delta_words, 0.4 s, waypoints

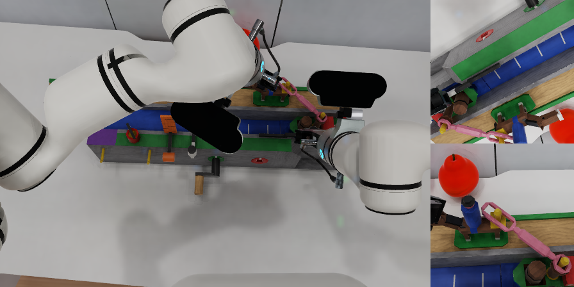R 184 638 280, 2 86 50, 100 -1 -4, 15. L 74 546 348, 26 86 43, -85 -1 53, 25. Camera 771, 0 93 38, 100 0 0

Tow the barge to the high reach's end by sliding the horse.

R left 1 near 1 ccw 1 close 13 L right 29 down 30 away 12 tipaway 0 close 1
